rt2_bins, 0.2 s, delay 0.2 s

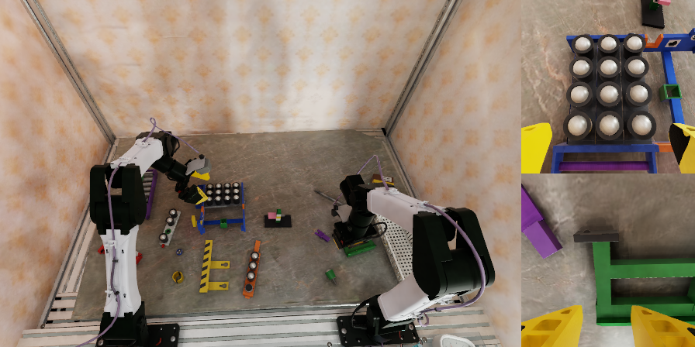R 233 -283 42, -5 -2 -100, 24 -97 1, 36. L 428 163 81, -10 -71 -69, -99 -3 17, 92. Camera -119 16 833, 62 -4 -78, -5 -100 2

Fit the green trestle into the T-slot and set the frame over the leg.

0 128 128 127 129 128 128 155 128 127 126 128 128 128 0
